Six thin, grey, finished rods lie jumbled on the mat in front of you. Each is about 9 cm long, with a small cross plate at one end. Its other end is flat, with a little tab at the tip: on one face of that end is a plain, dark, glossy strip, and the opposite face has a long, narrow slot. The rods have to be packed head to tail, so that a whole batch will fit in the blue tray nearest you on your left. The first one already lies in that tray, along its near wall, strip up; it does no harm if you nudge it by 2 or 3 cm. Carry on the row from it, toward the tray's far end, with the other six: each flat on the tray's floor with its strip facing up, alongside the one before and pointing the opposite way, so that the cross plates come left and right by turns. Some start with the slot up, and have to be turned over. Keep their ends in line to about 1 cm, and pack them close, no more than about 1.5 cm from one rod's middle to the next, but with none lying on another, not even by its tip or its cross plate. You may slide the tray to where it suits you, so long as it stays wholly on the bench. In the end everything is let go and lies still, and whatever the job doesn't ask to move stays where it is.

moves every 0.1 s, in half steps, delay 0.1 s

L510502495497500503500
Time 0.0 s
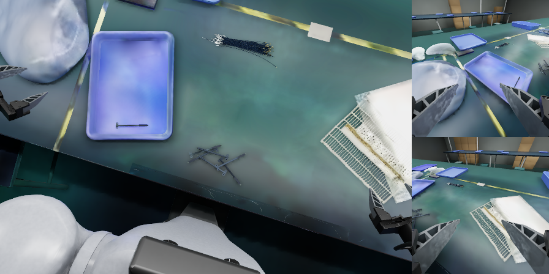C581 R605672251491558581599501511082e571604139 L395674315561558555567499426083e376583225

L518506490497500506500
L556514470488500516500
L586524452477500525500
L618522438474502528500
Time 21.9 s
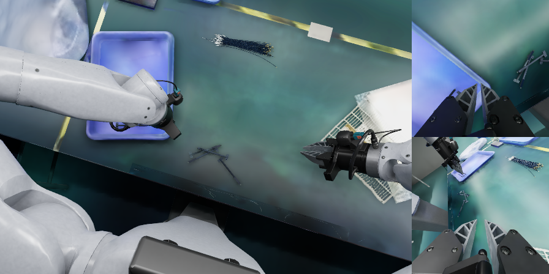C581 R561686273432571521559535573014e590566244 L478702292509599505578496437006e409593292

L630502356482348516505e646608558
L634502354481352512505e644632537
L641502358482356508500e645646515
L636508370485368505500e636650493
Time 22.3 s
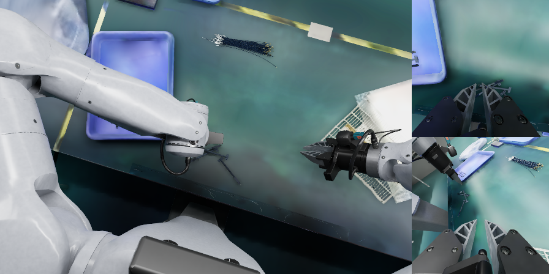C581 R561686273432571521559535573014e590566244 L499703278502600506599497510012e428610298

L629514380486380500500e595728428
L592520408487420499500e554696419
L558524423483446498500e522636430
L523516458489480498500
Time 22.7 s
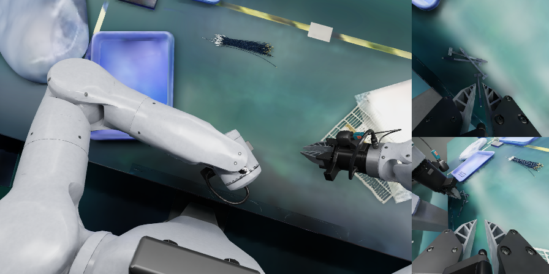C581 R561686273432571521559535573014e590566244 L515706262500600500580500560012e441634292

L505504494
hold
hold
hold
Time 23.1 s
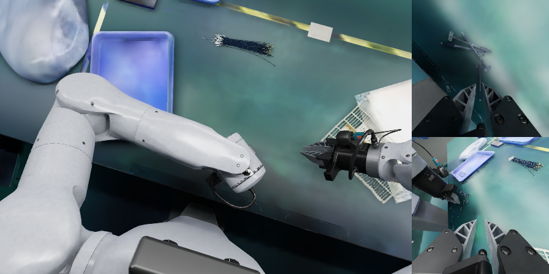C581 R561686273432571521559535573014e590566244 L516706262501600499579500561012e441639289

hold
L503506497500500500500
L506510497
L507524496500498500500
L507536496
L503532494
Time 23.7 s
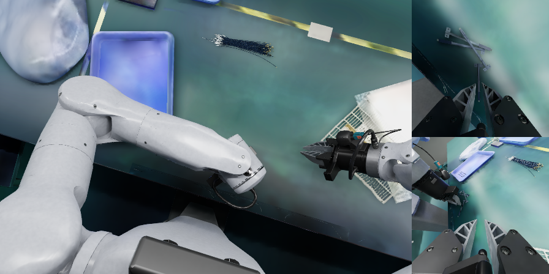C581 R561686273432571521559535573014e590566244 L517710261501600499579499562012e442641288

L501520496
L501514499
L500512500e506492508
L500508500500500500487e505488510
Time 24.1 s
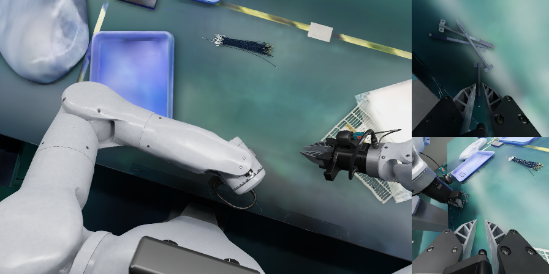C581 R561686273432571521559535573014e590566244 L518713260501600499579500562012e442642286

L499502504501500501487
hold
hold
hold
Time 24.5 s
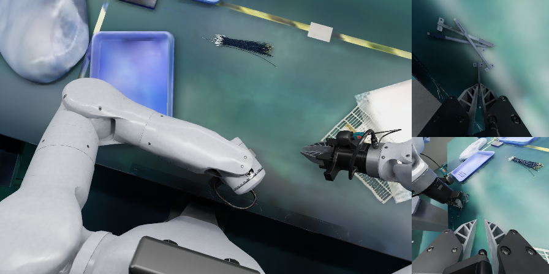C581 R561686273432571521559535573014e590566244 L518713261501600499579500562003e442641287

hold
L499496501
L499488501
L501462501
L504440501
R494502500500498497500 L492446509500514497497
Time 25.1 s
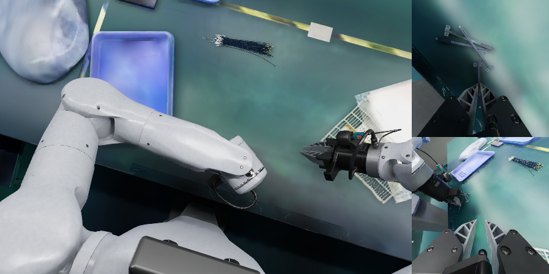C581 R561686273432571521559535573014e589566245 L517708260500600498579501561003e441639289

R489504500500498494500 L474458525504526498497
R466510498501492484500 L435478546503556497497
R445516497503488476500 L407492564503582497497e395420524
R425520495502482469500 L388498578501590499497e385396521
